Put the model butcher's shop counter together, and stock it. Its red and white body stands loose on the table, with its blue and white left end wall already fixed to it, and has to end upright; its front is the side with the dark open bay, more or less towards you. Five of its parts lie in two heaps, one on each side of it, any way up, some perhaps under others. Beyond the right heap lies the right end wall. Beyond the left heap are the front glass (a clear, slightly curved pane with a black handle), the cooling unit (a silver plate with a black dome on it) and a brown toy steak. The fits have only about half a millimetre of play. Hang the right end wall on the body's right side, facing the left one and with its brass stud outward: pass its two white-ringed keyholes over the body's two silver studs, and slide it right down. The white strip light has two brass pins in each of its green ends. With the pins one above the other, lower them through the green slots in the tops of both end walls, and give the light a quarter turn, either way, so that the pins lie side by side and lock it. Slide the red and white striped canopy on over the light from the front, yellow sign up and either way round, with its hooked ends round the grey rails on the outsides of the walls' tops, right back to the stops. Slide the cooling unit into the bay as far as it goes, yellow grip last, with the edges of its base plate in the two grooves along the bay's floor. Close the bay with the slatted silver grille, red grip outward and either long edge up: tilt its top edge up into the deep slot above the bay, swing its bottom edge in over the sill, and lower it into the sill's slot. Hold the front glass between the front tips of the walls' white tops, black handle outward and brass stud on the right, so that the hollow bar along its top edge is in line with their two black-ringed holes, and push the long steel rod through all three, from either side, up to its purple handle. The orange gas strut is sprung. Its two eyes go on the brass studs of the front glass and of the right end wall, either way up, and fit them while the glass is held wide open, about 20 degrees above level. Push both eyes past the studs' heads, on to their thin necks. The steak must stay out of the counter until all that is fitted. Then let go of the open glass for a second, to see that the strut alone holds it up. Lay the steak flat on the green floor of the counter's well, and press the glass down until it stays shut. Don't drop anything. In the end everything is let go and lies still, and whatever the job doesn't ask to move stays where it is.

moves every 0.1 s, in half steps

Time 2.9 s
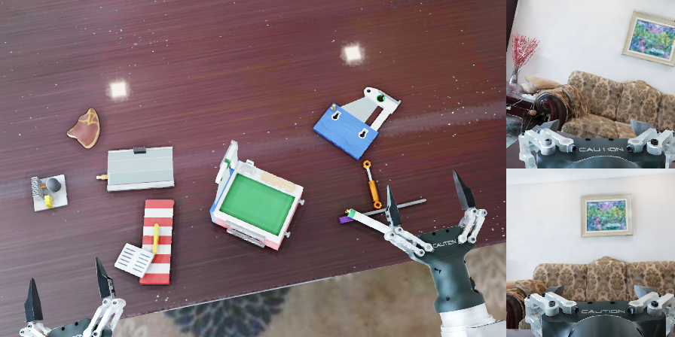C569 R562692326476485596597501524101e601712165 L435695293473496596594476525101e480710136

R512498491502486490500 L489508504490512506500
R525498481505474481500 L478518507482524514500
R536510486502472474500 L466516506479526520500e349486486
R530520493500472473500e594446520 L466522506477526519500e345474489
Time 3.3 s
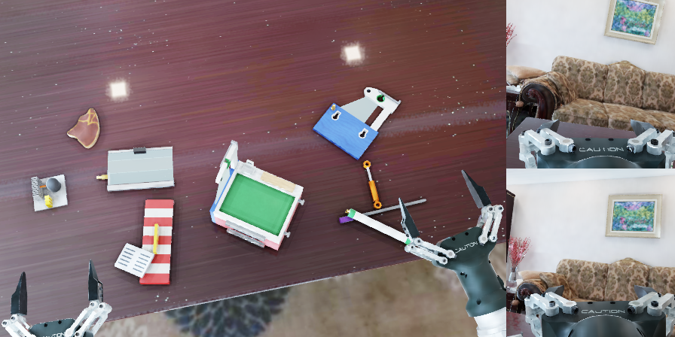C569 R565691323457487589590488541101e613705167 L431698294489507599598486512101e462709134

R522538509494472474500e593456542 L469522509477528521500
R513556522487472474500 L465522508479528520500
R507562532485476478500 L466520506479526518500
R503564540482478479500 L466522506480522516500
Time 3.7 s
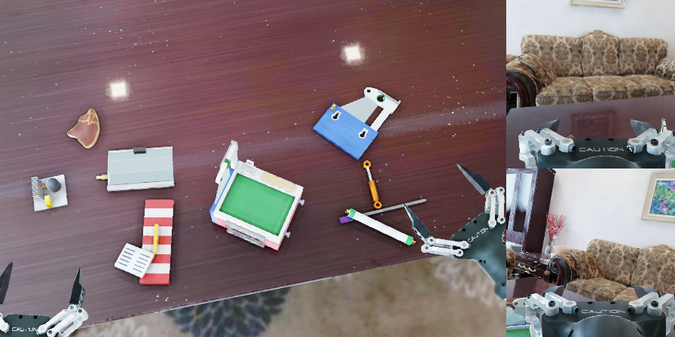C569 R566702327440503580577479560101e630698178 L426703296507522597600499493101e438704136

R501546529487484485500 L476512505487514511500
R503546530487486485500 L479516503486514509500e421446506
R501558533483482484500 L482522500479520512500e403428510
R505544530487486487500 L480520499483516512500
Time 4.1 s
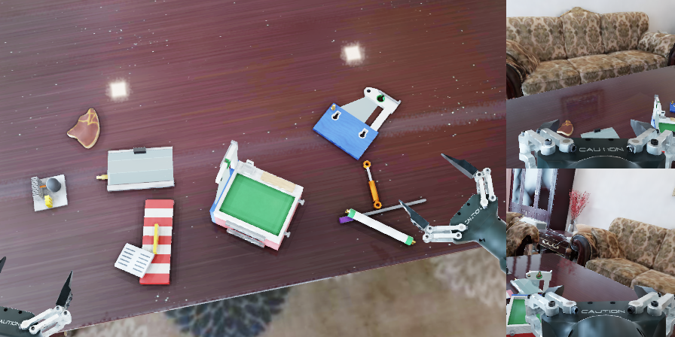C569 R566712333432518571567477571101e640694192 L422706296517534592598506480101e421694139

R516548528485486484500 L482524498481514510500
R522558530480480481500 L487538493475518511500
R523536526487488487500 L488522497484512509500e439432515
R532536522487490485500 L494530490481510510500e444424512
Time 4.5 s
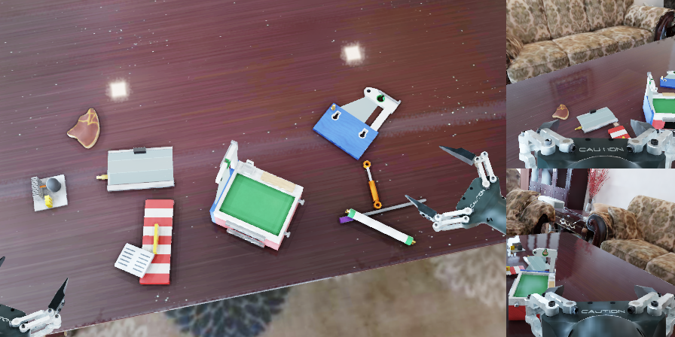C569 R569721337427533560556479580101e646688205 L421712295523548585595508469101e410684142

R537550517480482481500 L502546482471514512500
R534530520487488485500 L500530490480508508500
R543528518489490487500 L508532483480502506500
R549540509481484483500 L519552470472502506500e464438520
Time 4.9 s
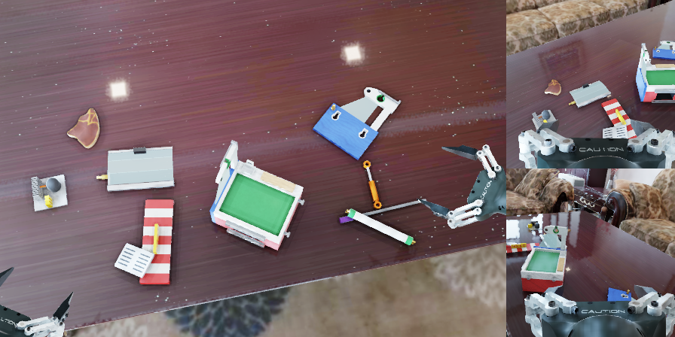C569 R575729339426547547545483588101e651680216 L422721291524564573593507464101e403675146

R549528518487490485500 L521538478478504505500e462432520
R550524516489490485500 L524540477478500505500
R554530506485486484500 L530548470474496504500
R562522514488488483500 L539548466475498502500
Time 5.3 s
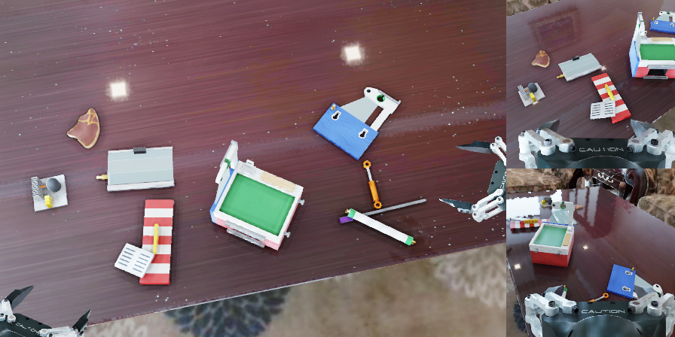C569 R586735341428560535534487593101e653673227 L427730285521576561593503464101e396662152

R563524513486488482500 L534548467476500505500
R559524512485488484500 L532548468476498505500
R554516517489490487500 L531542472478498505500
R534510512494494492500 L520524484487500503500
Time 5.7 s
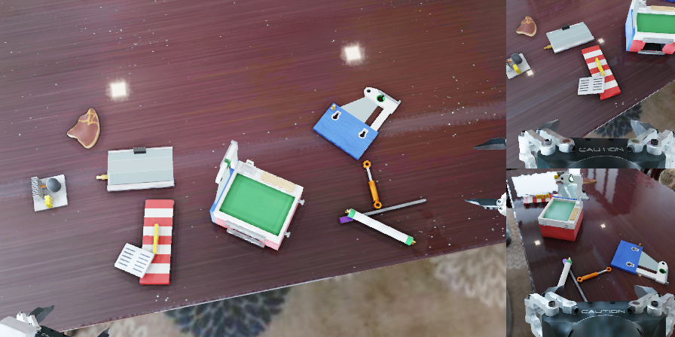C569 R596740342432570522524493597101e651675236 L432739279518586549594500466101e389648162

R528508511493496494500 L509508496
R530512505492494492500 L500500500
R527510508494494492500e493492529
R523506507495496495500e498486524
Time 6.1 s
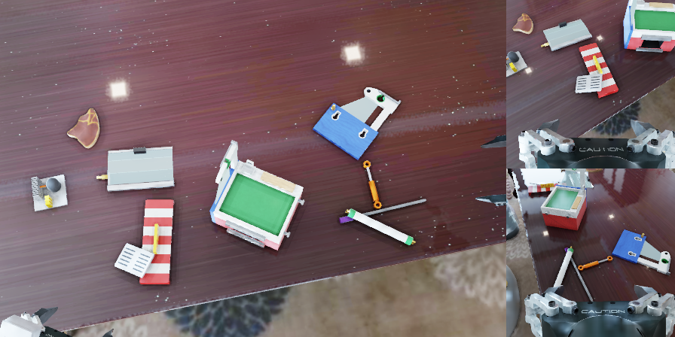C569 R601742343435574516520497598101e649676241 L433740278518586548594500465101e388647163

R522508503497496495500
R518506502497498495500
R514506503497498497500
R514506503497496497500
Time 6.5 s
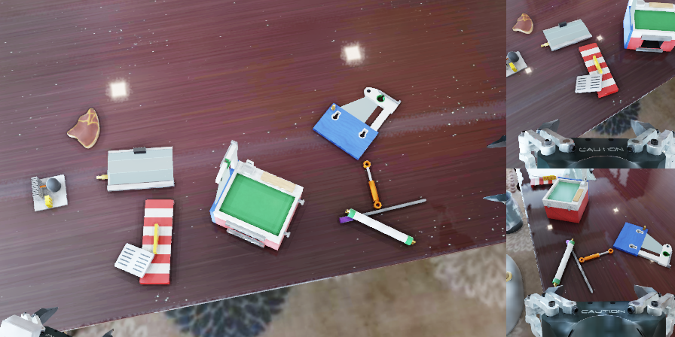C569 R605743343437577512518498598101e648676244 L433740278518586548594500465101e388647163

R514508503497496497500e498484518
R508504502e503476513
R510500502
hold
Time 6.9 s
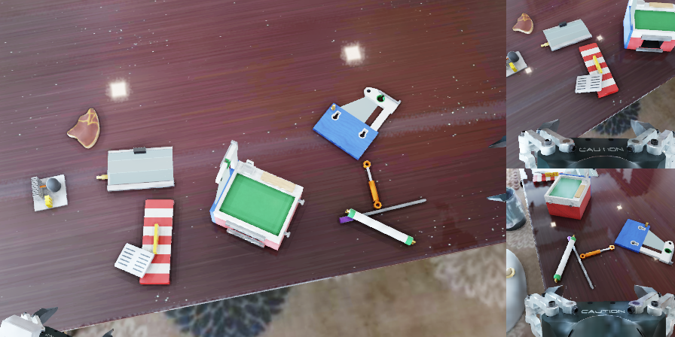C569 R606744343438577511516500599101e648673247 L433740278518586548594500465101e388647163

hold
hold
hold
R491508512497516497460
R480516522493532496460
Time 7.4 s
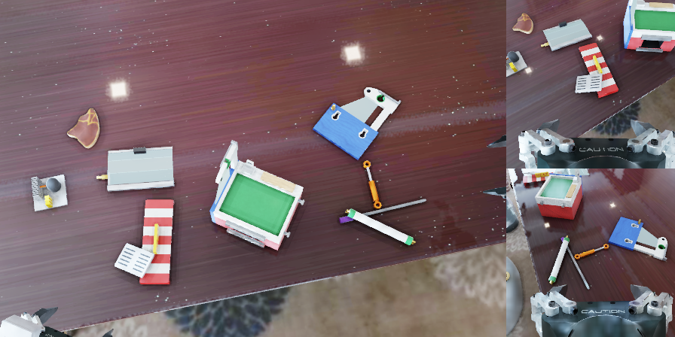C569 R605745346440578515525501597082e648673246 L433740278518586548594500465101e388647163

R471520520493534496460
R470518522493534496460
R470518522492534498468
R470516522494534499480
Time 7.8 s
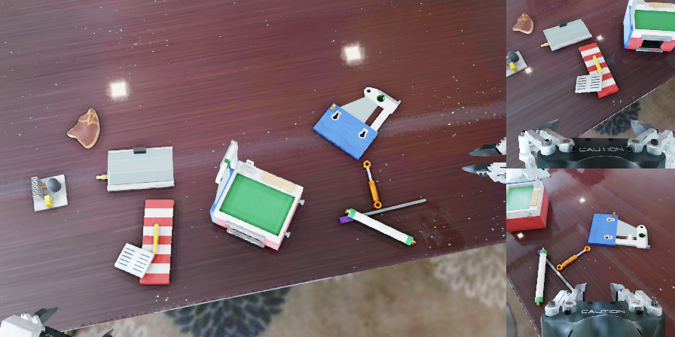C569 R601749352447581526550505586033e649673243 L433740278518586548594500465101e388647163

R470518522493534496493
R468518521492534498500
R465516525494534499500
R468518523492534498500e494512509
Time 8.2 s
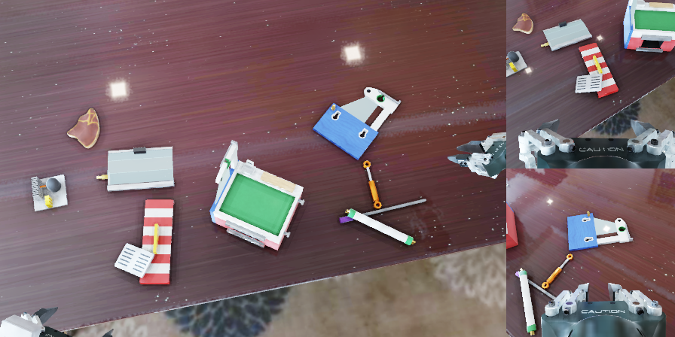C569 R596752358457583535572508569029e648675243 L433740278518586548594500465101e388647163

R466516523492534498500e504456528
R472518524493534496500
R480518522494534492500
R474518523493532494500
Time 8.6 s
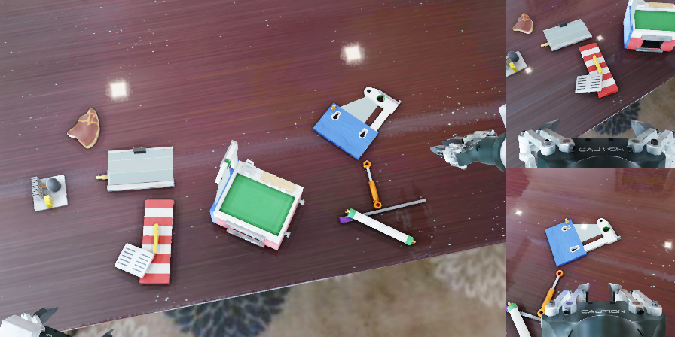C569 R591756363468586541588510547029e648667251 L433740278518586548594500465101e388647163

R472514524493532496500
R471514526493534496500
R471514526493534496500
R468516523493534496500
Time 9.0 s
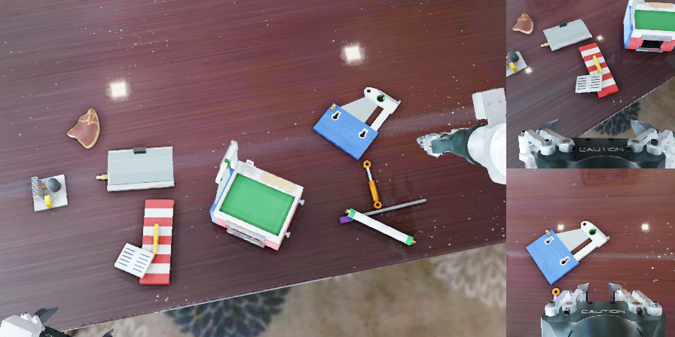C569 R586760369482589542597510522029e643667260 L433740278518586548594500465101e388647163

R471516526495534497500
R471516528495534497500
R475520527492536498500e457512554
R471518526492536498500e454506557
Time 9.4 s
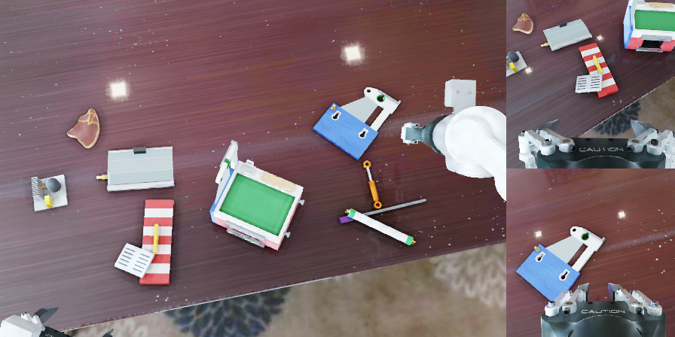C569 R580764374494591541600508495029e635672269 L433740278518586548594500465101e388647163

R481514530493536494500
R475516529495536497500
R475518529495536497500
R477516529492536498500
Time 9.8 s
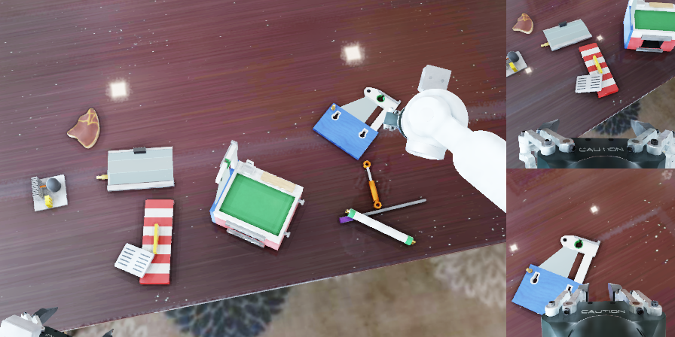C569 R576768379507593536595505469029e624677279 L433740278518586548594500465101e388647163

R485508521496522499500
R492506519499520498500
R492510517497524497500
R477510517496520501500
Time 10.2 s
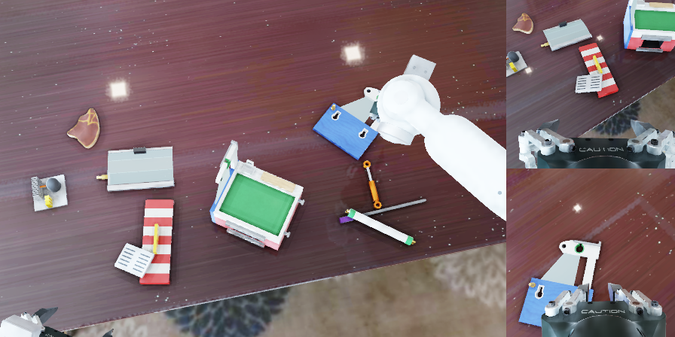C569 R572770382513594532589503455029e615680285 L433740278518586548594500465101e388647163

R493504513498512500500
R500502510499512498500
R494504509496514499500
R487504511496514501500
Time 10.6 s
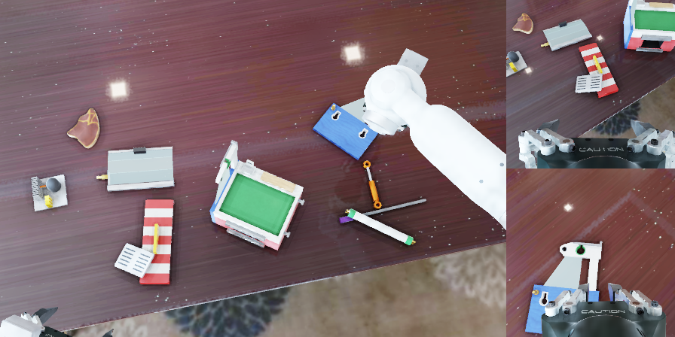C569 R571771384517594528585501447029e608681288 L433740278518586548594500465101e388647163

R495504513498514500500
R495506511499514498500
R494506507498510500500
R495502503e488490509
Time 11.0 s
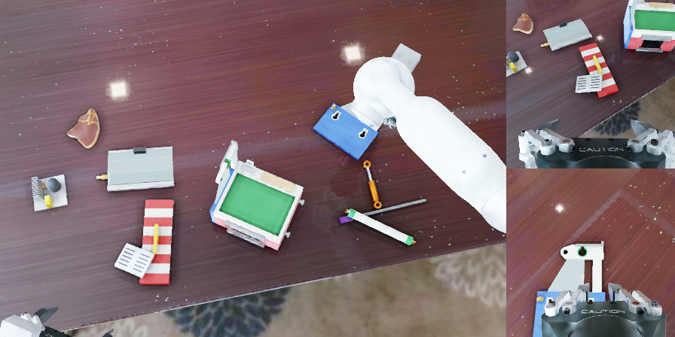C569 R569772386519595526580500440029e603681291 L433740278518586548594500465101e388647163

Re499488506
R503498503
hold
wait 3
R504520507
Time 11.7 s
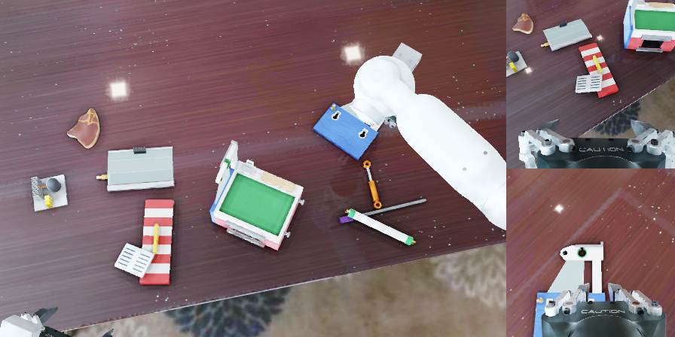C569 R570772387519595526580500440029e603680291 L433740278518586548594500465101e388647163

R506536512
R507540506
R508536502
R507530504
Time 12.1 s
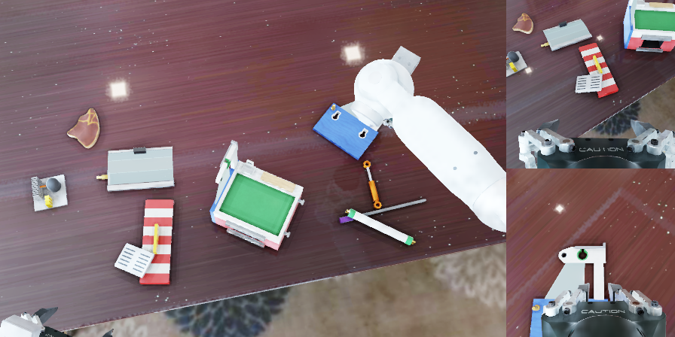C569 R571778389519595526580501440029e600682292 L433740278518586548594500465101e388647163

R505526503
R504522501
R502514499
R502514499
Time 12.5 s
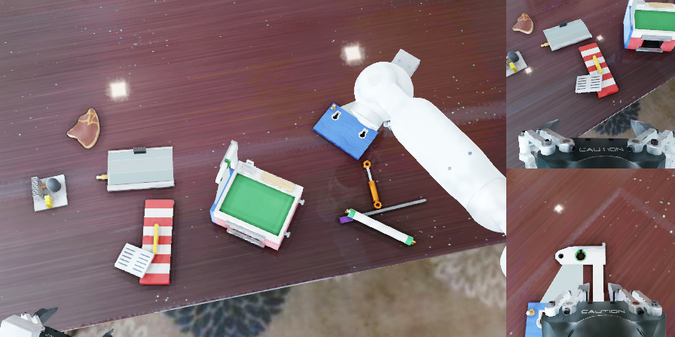C569 R572782389519595526580500440029e598683292 L433740278518586548594500465101e388647163

R501514502
R502518500
R504518501
R502514499
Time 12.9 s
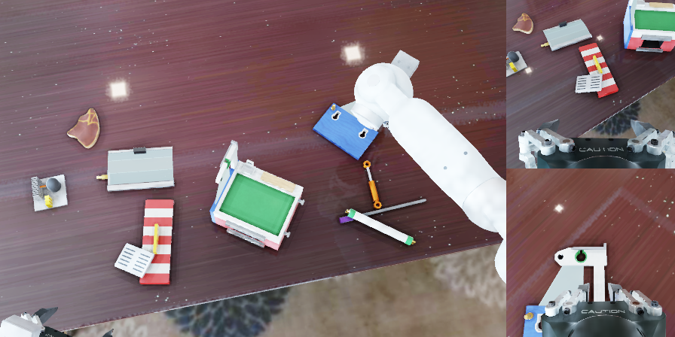C569 R572784390519595526580500440029e596684292 L433740278518586548594500465101e388647163

R500508498
R499504498
R497504497
R499504498
R499504498
R499504498
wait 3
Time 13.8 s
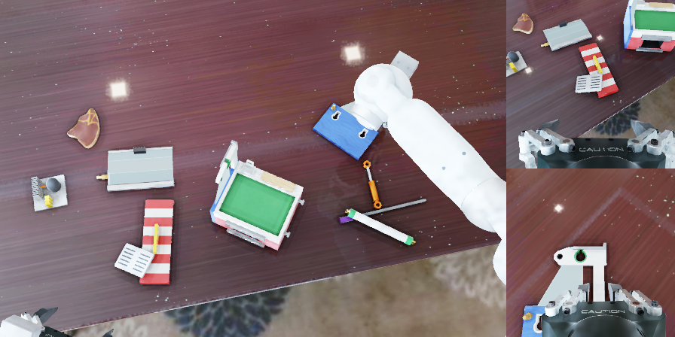C569 R572784390519595526580500440029e596684292 L433740278518586548594500465101e388647163

R499502498500502500471
R499502498500502500471
R499502498500500500481
R499500498500500500485
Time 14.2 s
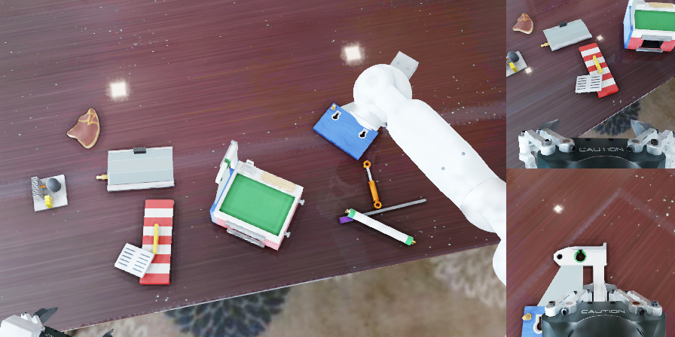C569 R572785390520595526580500440016e596684292 L433740278518586548594500465101e388647163

R499500498500500500485
R500500498500500500485
hold
hold
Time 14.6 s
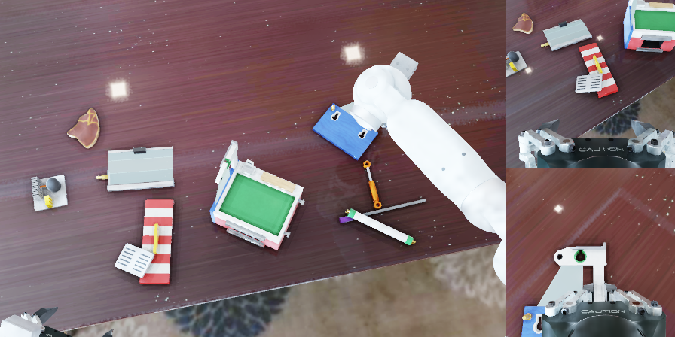C569 R572785390520595526580500440016e597684292 L433740278518586548594500465101e388647163

R500480500
R500458500
R505436505502492500490
R508422510502482500490
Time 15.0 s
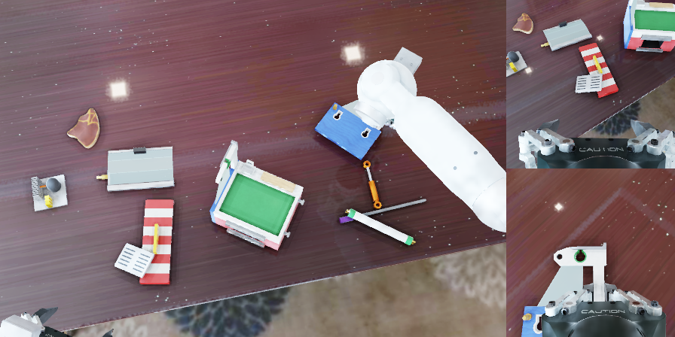C569 R573778388519595525582499443016e601682291 L433740278518586548594500465101e388647163

R518450504502472500490
R516476502504464501490
R524496495502462500490
R522500495500464500490
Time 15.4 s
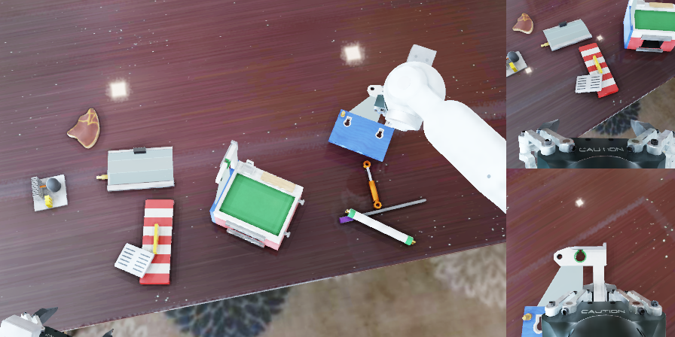C569 R577774388511595530594500465016e612678288 L433740278518586548594500465101e388647163

R524500495500464500490
R524498495502464500490
R525496498502464499490
R523496497502464499490
